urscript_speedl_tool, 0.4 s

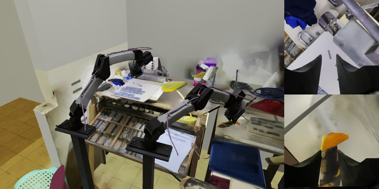R 612 728 991, 55 78 31, 46 3 -89, 33. L -62 507 1237, -30 62 72, 93 2 37, 29. Camera 683, 0 47 88, 100 0 0

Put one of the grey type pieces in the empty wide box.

speedl(in_tool([-0.001, 0.000, 0.001, 0.00, 0.00, 0.00]), a=5) # right
rq_move(255) # right
speedl(in_tool([-0.003, -0.002, 0.002, 0.01, 0.00, 0.00]), a=5) # left
rq_move(173) # left
